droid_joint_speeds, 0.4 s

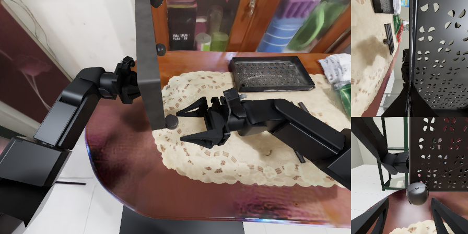R joints -26 35 50 -102 -46 51 4, 385 10 160, -14 99 1, 99 14 -1, 62. L joints 20 -27 -21 90 121 10 -76, 508 92 154, -8 -100 -1, 0 -1 100, 2. Torso joints 120. Base. Camera 220 25 487, 50 1 -87, 1 -100 -1

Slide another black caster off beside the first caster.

[0.00, -0.12, -0.03, 0.00, 0.45, 0.00, -0.18, 0.46, 0.00, 0.00, 0.01, 0.00, 0.00, 0.00, 0.00, 1.00, 0.000, 0.000, 0.000, 0.000]
